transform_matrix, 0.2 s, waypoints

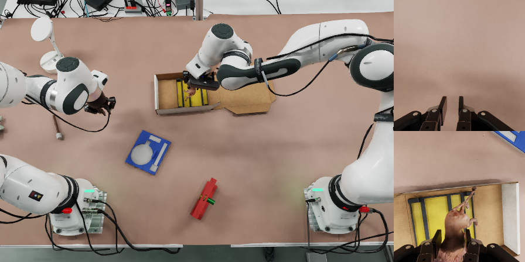R 462 39 119, -2 30 -96, 0 96 30, 39. L 354 434 81, -3 1 -100, 32 -95 -2, 21. Camera -91 14 1037, 34 1 -94, 0 -100 -1
right matrix: -1.000 0.001 -0.016 0.462 -0.003 0.955 0.296 0.039 0.016 0.296 -0.955 0.119; gripper: 0.039
left matrix: 0.947 0.320 -0.026 0.354 0.320 -0.947 0.015 0.434 -0.020 -0.022 -1.000 0.081; gripper: 0.021

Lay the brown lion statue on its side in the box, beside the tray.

right matrix: -1.000 -0.026 -0.016 0.473 -0.030 0.928 0.372 0.077 0.005 0.372 -0.928 0.116; gripper: 0.000
left matrix: 0.947 0.320 -0.001 0.340 0.320 -0.947 0.002 0.470 0.000 -0.003 -1.000 0.085
